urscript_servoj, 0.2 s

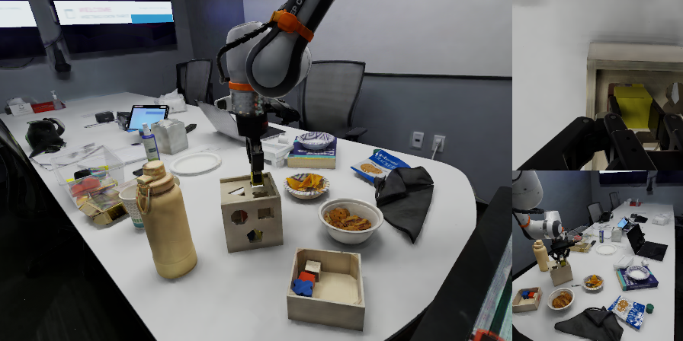R joints -12 31 24 -119 -21 147 -30, 571 124 155, 0 0 -100, -82 57 0, 29. Camera 70 558 476, 69 -59 -42, -68 -73 -8
servoj([-0.2120, 0.5385, 0.4170, -2.0783, -0.3708, 2.5727, -0.5228])
rq_move(170)

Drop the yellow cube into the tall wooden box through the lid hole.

servoj([-0.2120, 0.5380, 0.4169, -2.0754, -0.3707, 2.5705, -0.5235])
rq_move(255)
